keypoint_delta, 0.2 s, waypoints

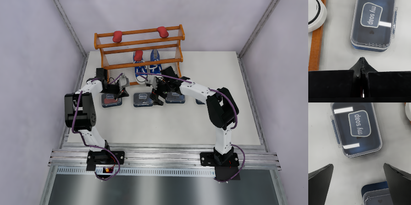R -4 886 509, -70 70 13, 19 0 98, 93. L -171 889 525, 80 56 20, 23 2 -97, 0. Camera 960, -1 88 47, 100 1 0

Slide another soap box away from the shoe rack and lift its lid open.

R500500500499500495501500504 L505504498506494492507495492
